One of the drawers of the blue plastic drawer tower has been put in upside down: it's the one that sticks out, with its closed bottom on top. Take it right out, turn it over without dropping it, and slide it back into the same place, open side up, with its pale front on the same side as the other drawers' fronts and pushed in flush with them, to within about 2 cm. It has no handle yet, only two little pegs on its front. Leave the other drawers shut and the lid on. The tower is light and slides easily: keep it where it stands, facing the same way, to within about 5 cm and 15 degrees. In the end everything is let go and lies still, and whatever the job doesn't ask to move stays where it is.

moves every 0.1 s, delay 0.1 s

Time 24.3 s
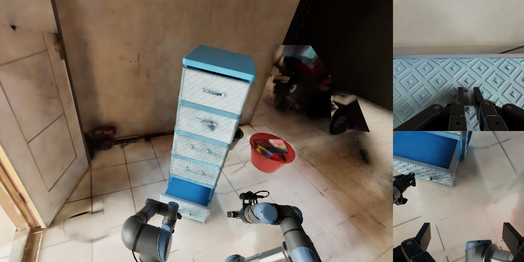C535 R594722384498588547600500505087 L518845457517560578402499522014

R482520499497506492461 L495500480
R476527499496508490476 L493499472
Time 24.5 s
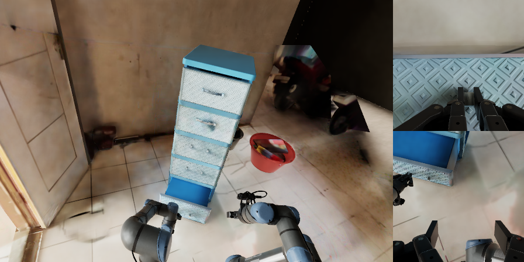C535 R592724384502589546600497502065 L518845455517560578402500522014

R471539500495511489491 L489498457
R470543501495512489500 L487498450
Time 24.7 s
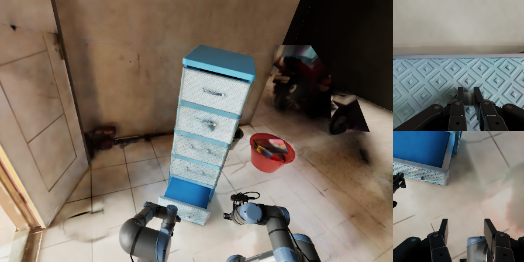C535 R588729383510589544599490497047 L516845449517560578402500522014

R472548499495511491500 L485497443
R474547497494510493500 L485496442
